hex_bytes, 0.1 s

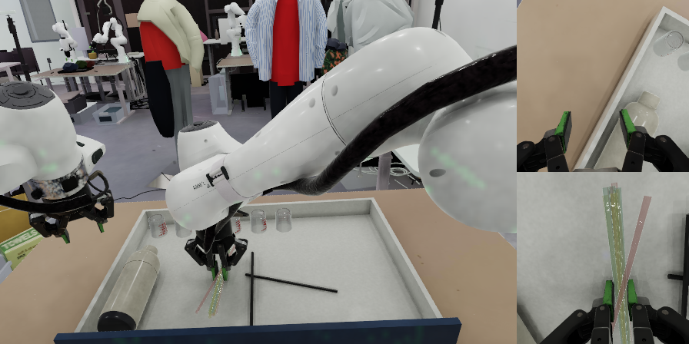R -118 532 577, 0 100 0, 100 0 -8, 13. L -383 398 570, -20 91 37, 88 0 48, 54. Camera 556, -3 45 89, 100 7 0

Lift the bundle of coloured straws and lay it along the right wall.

7FE81381980080080071E80080080080080080053E
